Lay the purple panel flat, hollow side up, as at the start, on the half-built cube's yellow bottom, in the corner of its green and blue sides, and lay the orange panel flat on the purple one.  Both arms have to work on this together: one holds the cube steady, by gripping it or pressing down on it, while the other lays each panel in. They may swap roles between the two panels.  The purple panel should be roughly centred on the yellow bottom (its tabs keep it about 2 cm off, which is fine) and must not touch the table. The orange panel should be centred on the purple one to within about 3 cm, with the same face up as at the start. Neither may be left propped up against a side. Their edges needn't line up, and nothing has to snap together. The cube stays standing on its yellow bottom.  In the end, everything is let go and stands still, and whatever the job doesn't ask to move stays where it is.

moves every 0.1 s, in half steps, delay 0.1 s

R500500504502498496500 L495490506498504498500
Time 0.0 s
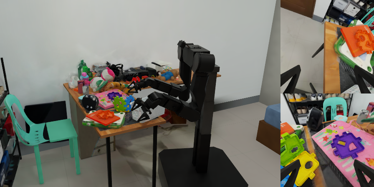C520 R473666740407536491491501600100e587678762 L488671626425566493459462583099e589680644

R495498510505498494500 L491484513498508498500
R490496523509496491485 L479458526492516497493e465494446
R485492531511492487486 L472436535488524497493e443488426
R483484530511496493493 L472438521486520503500
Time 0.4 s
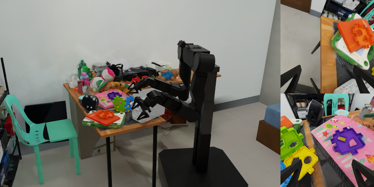C520 R473669741411544490488499599088e586678764 L487669630429570499464464586094e586679642

R482486536513496491488 L473446529490518501493
R484498535514494483488 L475454546491524493493
R480492540513496487494 L470450539490522497500e439478450
R480496540514494485489 L470456539488522499493e439474448
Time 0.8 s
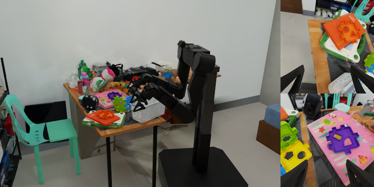C520 R472668746417554490483492598071e580675772 L483659638431572505477471593085e575676632

R482504538514492481489 L475468548485528492493
R480500540514496485494 L475472552490524495500
R480500538514496485492 L473480527470526495493
R482508534514492481492 L476490560489526491493e413412429
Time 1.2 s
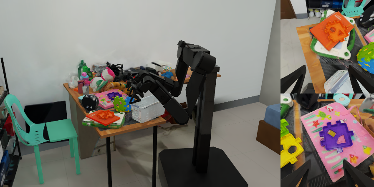C520 R470669752426567491476486596056e573671780 L478652648435575512492477597075e559663609

R482506536514494485500 L478492556485526492500
R480510534514494485494 L474492544486520495492
R481520528512492481494 L478508562489522489492e438450502
R479518530512494483500 L478506564489522491500e435446504
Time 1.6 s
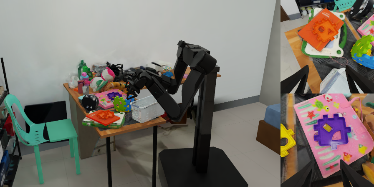C520 R468672758436577494469481593044e567667785 L475651661442580518510485598063e547652604

R473526527511496487500 L474500560488522495493
R468538519509496489500e467474527 L476508564489522491493
R468544519507498489500e469474525 L477510572491522489500e443456528
R476530518505498492500 L476504578493524491493e437446530
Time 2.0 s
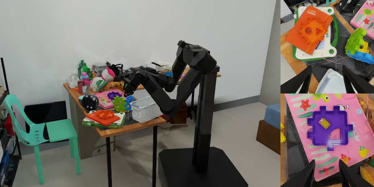C520 R463679761443582497464478591044e562664789 L472652673450584521525491596056e536644607

R481518510 L471500567486522495493
R484514502 L475504568491520493500
R488508503 L480508578491522491493
R492500501 L477510574489524489493e445440543
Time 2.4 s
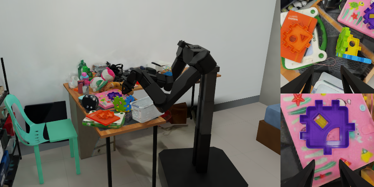C520 R461682763445583498464479591044e560662790 L468652684455587522538497592048e528637612

R492496501 L475506570491522491500e444430539
R492496501 L469510545488514499500
R492496501e493490511 L480524538494510495500
R492496501e493488513 L491534533497508494500e479474526
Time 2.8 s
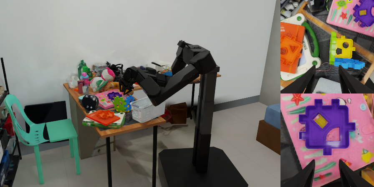C520 R461682762445583497464479591044e560662791 L464653695461589523551500586042e520628619

R495496506 L491526527497504494500e478466518
R497498506 L484512515492504499500
L486506517
L494512518
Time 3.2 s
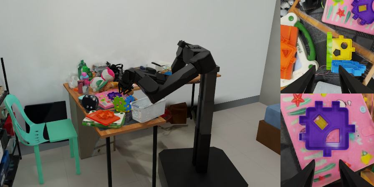C520 R461682762444583498463478590044e559661792 L463658699465591522554501584042e517624622

L496514516e487476509
L497518512e487474507
L490512501
Re497490512 L490508497
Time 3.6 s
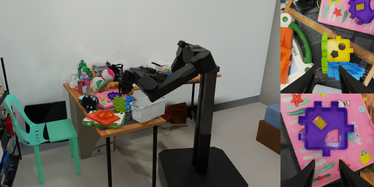C520 R460682763444583498464478591044e559661792 L463661702466591523556500583042e516622623

Re497490512 L494508499
L498504502
L498504502
L498504502
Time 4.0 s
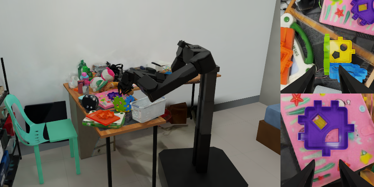C520 R461682763444583498464478591044e559659794 L462662701465591522555500584042e516622623

R498498496 L498504502
hold
L500498504
L499496506
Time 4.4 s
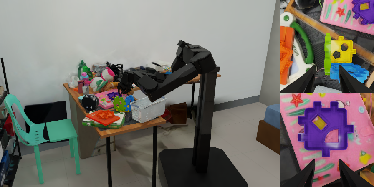C520 R460682763444583498464478591044e559659794 L462663701466591522554500584042e516622623

R502502496 L500496504
L500496504
hold
hold
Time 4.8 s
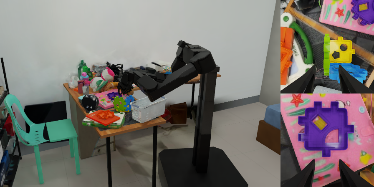C520 R460682763444583498464478591044e558659794 L462662702466591522555500584042e516622624

hold
R498508500 L498508500
R498514502 L498516500
R490528501498500500500 L498534500
R482538502 L498550500
R484536502 L504552500e503514506
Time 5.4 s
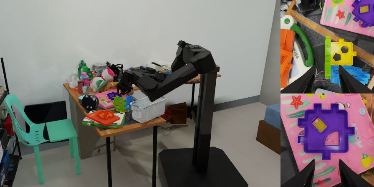C520 R458685764443582497464478591044e558659793 L459665702464590523555501584042e515622624

R484522496 L506548497e504510504
R491510491 L504524496
R494506495 L502512496
R498506496498500500494 L506510499500500498494
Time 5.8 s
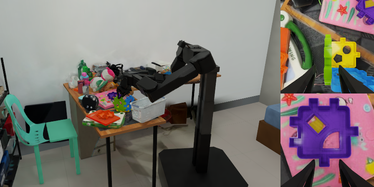C520 R457687764444583497464478591044e557659793 L460670702465591522555501584042e516623625

R498504496498500500494 L506510499500500498494
R498504496498500500488 L504510498500500498488
R498504496498500500488 L504510498500500498488
R498504498498500500488 L504510498500500498488
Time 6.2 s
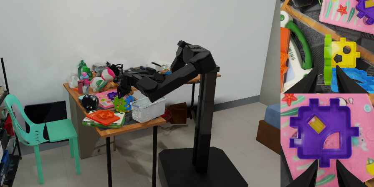C520 R457688763444582497464479591027e557659793 L460670702465591522555501584026e516623625

R498500500500500500488 L504508498500500498488
R500500500500500500488 L502504498500500498488
R498498500500500500490 L500502498500500500490
R500498500500500500491 L498500498500500500492
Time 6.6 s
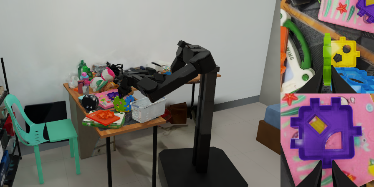C520 R457688763444583497464479591017e557660792 L460671702466591522555500584013e516624625

R498498498500500500494 L500502498500500500495
R500500498500500500494 L500500498500500500495
R500490498500500500504 L500500498500500500504
R500480500
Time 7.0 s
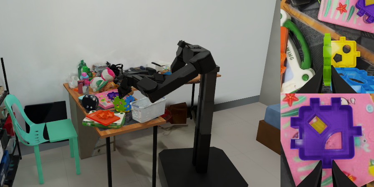C520 R456688763444583497464479591017e556660792 L460671702466591522555500583013e516624625

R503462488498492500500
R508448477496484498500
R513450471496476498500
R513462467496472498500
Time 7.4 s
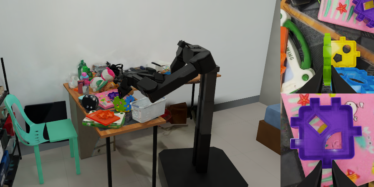C520 R458684757448585489456484588014e555659792 L460671702466591522555500583013e516624625

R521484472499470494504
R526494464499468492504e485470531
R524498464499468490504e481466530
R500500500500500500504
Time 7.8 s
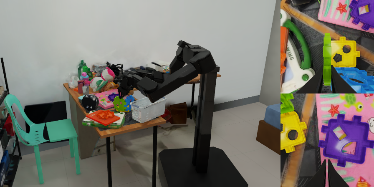C520 R463681747457586473436492577002e552656795 L460671702466591522555500583013e516624625

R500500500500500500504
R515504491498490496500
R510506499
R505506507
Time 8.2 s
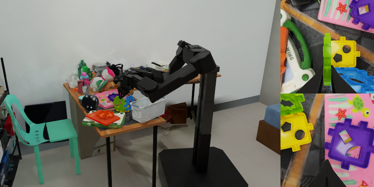C520 R463680746458586471433492574000e551654796 L460671702466591522555500583013e516624625

R505506507
R505506513504504500514
R506506521506508503508
R509504533508516505518
R514504540509522507512
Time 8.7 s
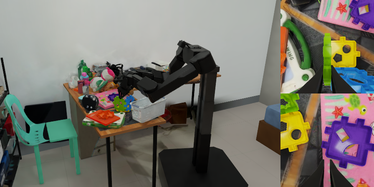C520 R462681749456587477438490578013e552654797 L460671702466591522555500583013e516624625

R513498529507516507508e524496520
R510496523505510507517e518492522
R507498529509510507517
R509504527508512505510
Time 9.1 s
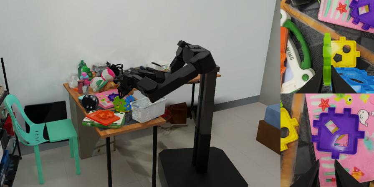C520 R463681754450586485448484584032e555654798 L460671702466591522555500583013e516624625

R512504519504508502500
R507498515504506504500
R501500512504506504500
R499506506e503494510
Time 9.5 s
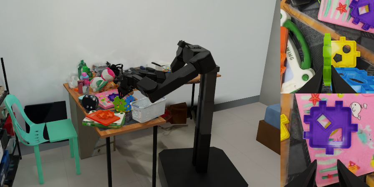C520 R463682758448585492454480587037e557655798 L460671702466591522555500583013e516624625

R499512506502502502500e501492510
R501514506
R503510512
R503508514
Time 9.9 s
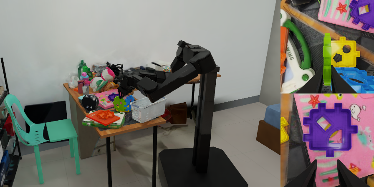C520 R462683757446584491455480587037e557655799 L460671702466591522555500583013e516624625

R503506512
R503504512
R503504512
R503504510
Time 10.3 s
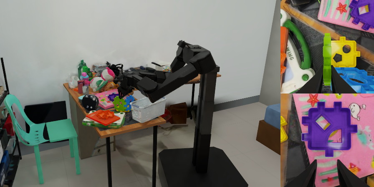C520 R462683757446584492455480587037e557655799 L460671702466591522555500583013e516624625

R504504504
R504504502
R504504502
R502502502
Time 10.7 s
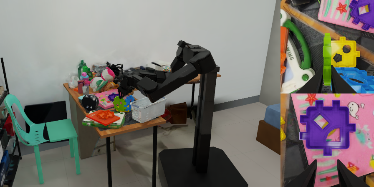C520 R463683758446584492455479587037e557654799 L460671702466591522555500583013e516624625

hold
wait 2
R498506502
R496514504
R488526503502502500500
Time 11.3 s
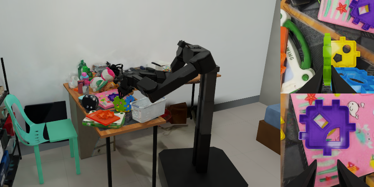C520 R462684758446584492455479587037e557654800 L460671702466591522555500583013e516624625

R482534502
R481528492
R481518490
R484504482
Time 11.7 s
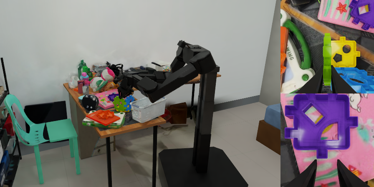C520 R460689761446584495457477587037e557654799 L460671702466591522555500583013e516624625

R492504483
R496504483498500500494
R496504483498500500494
R498502482496498500488
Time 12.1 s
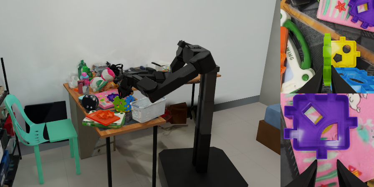C520 R459689761446584496457476587033e556654799 L460671702466591522555500583013e516624625

R498504484496498498488
R499504486496500498488
R499504490498500500489
R501502494498498500490
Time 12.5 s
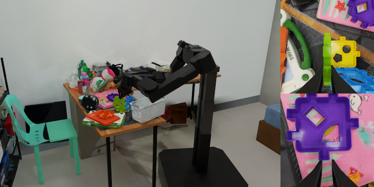C520 R458689760445584495457477587015e555655798 L460671702466591522555500583013e516624625

R500502496500500498493
R500500502500500500495
hold
hold
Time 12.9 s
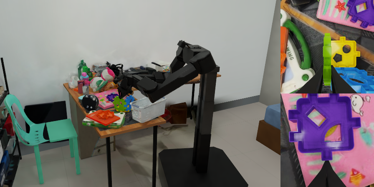C520 R458689759446584494457478587000e555655797 L460671702466591522555500583013e516624625

hold
R502498500500500500504
R502488500
R500478498
R505464486498490498500
R511452475494480495500
R509450467494474497500
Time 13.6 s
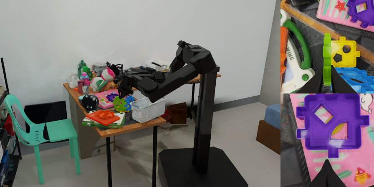C520 R462689755452587487449485585000e554654798 L460671702466591522555500583013e516624625

R507452469496470498500
R511466469496468496500
R513472467496468496500
R515478469495470493500
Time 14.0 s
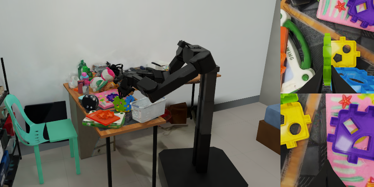C520 R466684745462588472429493570000e551651799 L460671702466591522555500583013e516624625

R510484477497474494500
R502490496500486496500e478468518
R500498502500492498500e484472519
R502506504504492498500
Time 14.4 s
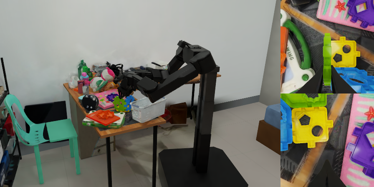C520 R469684739471589464420499560000e548649799 L460671702466591522555500583013e516624625

R502508498500494498500
R501504494498494500500
R498500496
R496496500500498502500
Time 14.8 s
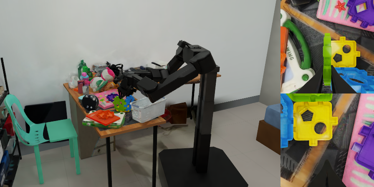C520 R471687738475590463417500556000e547647800 L460671702466591522555500583013e516624625

R496498500e493488507
R496504500e493488507
R498504502
R493498509
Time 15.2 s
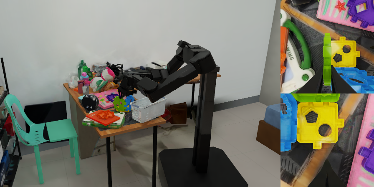C520 R472689735476589461416501554000e546647800 L460671702466591522555500583013e516624625

R493494511
R493494511
R495494512
R493494511
R493494511
R495494510
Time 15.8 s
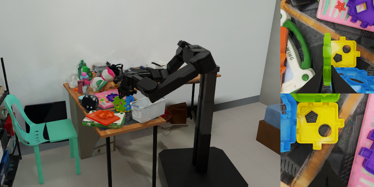C520 R472689735476589461416501554000e546647800 L460671702466591522555500583013e516624625

R495494510
R495494506
R496494502
R498494500
